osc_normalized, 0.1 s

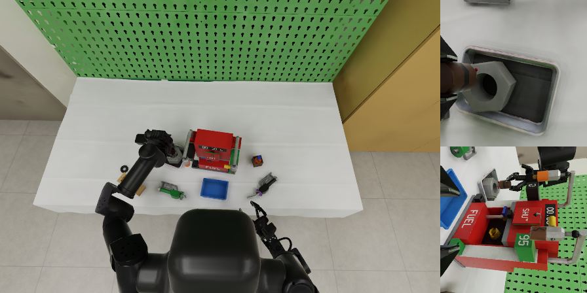R 250 -135 206, 81 56 -17, 57 -82 0, 54. L 532 258 139, 7 -13 -99, 99 -10 8, 38. Camera 70 -6 1249, 42 0 -91, 5 -100 2

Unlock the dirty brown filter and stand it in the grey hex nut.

[0.000, 0.000, 0.000, 0.000, 0.000, 0.000, -0.01, 0.014, -0.003, -0.007, -0.016, 0.027, 0.013, 1.00]
